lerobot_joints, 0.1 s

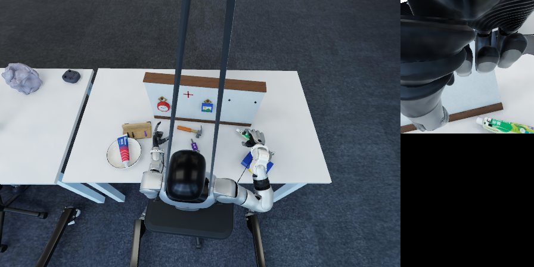R joints 13 -59 -28 -40 -16 26 49, 268 -229 206, 26 66 -70, 96 -10 27, 34, tips -39 70 131, -38 117 130, -32 75 77, -47 78 73, -57 81 60. L joints 4 8 4 24 3 -25 7, 345 167 73, 65 -73 20, 72 68 11, 85, tips 4 49 135, 0 152 125, 14 81 76, 29 84 75, 42 84 66. Camera -196 -47 1057, 48 3 -88, 9 -100 2
{"right_j1.pos": 12.9, "right_j2.pos": -58.6, "right_j3.pos": -27.6, "right_j4.pos": -39.9, "right_j5.pos": -16.5, "right_j6.pos": 26.2, "right_j7.pos": 48.6, "right_grip.pos": 41, "right_thumb_x.pos": -38.8, "right_thumb_y.pos": 69.8, "right_thumb_z.pos": 131.1, "right_index_x.pos": -37.6, "right_index_y.pos": 117.3, "right_index_z.pos": 129.6, "right_middle_x.pos": -32.4, "right_middle_y.pos": 75.1, "right_middle_z.pos": 77.3, "right_ring_x.pos": -47.2, "right_ring_y.pos": 78.0, "right_ring_z.pos": 73.1, "right_little_x.pos": -57.0, "right_little_y.pos": 80.8, "right_little_z.pos": 59.9, "left_j1.pos": 3.9, "left_j2.pos": 7.6, "left_j3.pos": 3.8, "left_j4.pos": 24.3, "left_j5.pos": 3.3, "left_j6.pos": -25.4, "left_j7.pos": 7.0, "left_grip.pos": 100, "left_thumb_x.pos": 4.0, "left_thumb_y.pos": 48.8, "left_thumb_z.pos": 135.4, "left_index_x.pos": 0.0, "left_index_y.pos": 152.2, "left_index_z.pos": 125.2, "left_middle_x.pos": 13.9, "left_middle_y.pos": 81.5, "left_middle_z.pos": 76.4, "left_ring_x.pos": 29.1, "left_ring_y.pos": 83.9, "left_ring_z.pos": 74.8, "left_little_x.pos": 42.4, "left_little_y.pos": 84.5, "left_little_z.pos": 66.2}

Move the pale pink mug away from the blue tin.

{"right_j1.pos": 19.2, "right_j2.pos": -63.2, "right_j3.pos": -39.2, "right_j4.pos": -35.8, "right_j5.pos": -16.3, "right_j6.pos": 14.4, "right_j7.pos": 54.3, "right_grip.pos": 38, "right_thumb_x.pos": -38.8, "right_thumb_y.pos": 69.8, "right_thumb_z.pos": 131.1, "right_index_x.pos": -37.6, "right_index_y.pos": 117.4, "right_index_z.pos": 129.7, "right_middle_x.pos": -32.4, "right_middle_y.pos": 75.1, "right_middle_z.pos": 77.3, "right_ring_x.pos": -47.2, "right_ring_y.pos": 78.0, "right_ring_z.pos": 73.1, "right_little_x.pos": -57.0, "right_little_y.pos": 80.8, "right_little_z.pos": 59.9, "left_j1.pos": 3.9, "left_j2.pos": 7.6, "left_j3.pos": 3.8, "left_j4.pos": 24.3, "left_j5.pos": 3.3, "left_j6.pos": -25.4, "left_j7.pos": 7.0, "left_grip.pos": 100, "left_thumb_x.pos": 4.0, "left_thumb_y.pos": 48.8, "left_thumb_z.pos": 135.4, "left_index_x.pos": 0.0, "left_index_y.pos": 152.2, "left_index_z.pos": 125.2, "left_middle_x.pos": 13.9, "left_middle_y.pos": 81.5, "left_middle_z.pos": 76.4, "left_ring_x.pos": 29.1, "left_ring_y.pos": 83.9, "left_ring_z.pos": 74.8, "left_little_x.pos": 42.4, "left_little_y.pos": 84.5, "left_little_z.pos": 66.2}
